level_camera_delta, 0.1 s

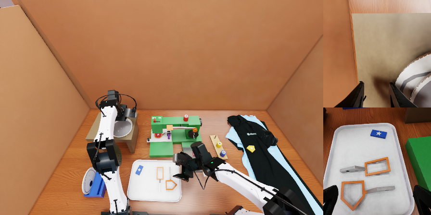R 51 727 258, -78 61 10, 13 0 99, 87. L -270 641 572, 2 86 50, -4 51 -86, 30. Camera 863, -2 71 70, 100 3 0

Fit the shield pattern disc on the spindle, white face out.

R500500500500500500501 L496508466488498500499
